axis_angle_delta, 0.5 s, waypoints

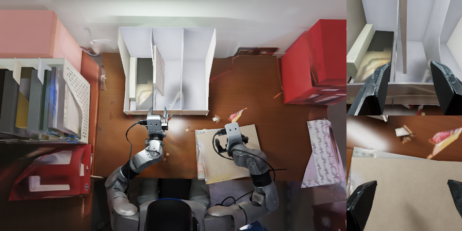R 280 -214 84, 47 11 -88, 23 -97 0, 82. L 378 58 142, 97 -3 -26, 0 -100 10, 45. Camera 159 -3 1176, 19 0 -98, 1 -100 0

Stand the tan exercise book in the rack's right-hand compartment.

right position: 2.4 0.8 -2.2; rotation: -0.92 0.06 -0.38 0.8
left position: -2.4 0.6 0.7; rotation: -0.22 -0.32 0.92 0.8; gripper: 4.5
